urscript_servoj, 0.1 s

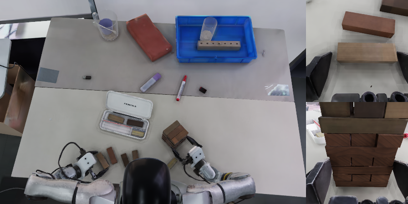R joints -29 -66 100 8 41 -66 -23, 227 -115 35, 75 64 -15, 65 -76 -1, 70. L joints -51 94 -129 -3 -51 -51 -6, 152 203 10, 45 -63 -63, -80 -60 2, 80. Camera -16 -16 1086, 37 1 -93, 1 -100 0
servoj([-0.4987, -1.1451, 1.7426, 0.1339, 0.7130, -1.1580, -0.4070]) # right
rq_move(35) # right
servoj([-0.8873, 1.6488, -2.2599, -0.0514, -0.8926, -0.8965, -0.1094]) # left
rq_move(3) # left

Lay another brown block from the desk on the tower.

rq_move(77) # right
servoj([-0.8946, 1.6496, -2.2512, -0.0559, -0.8867, -0.8805, -0.1144]) # left
rq_move(77) # left
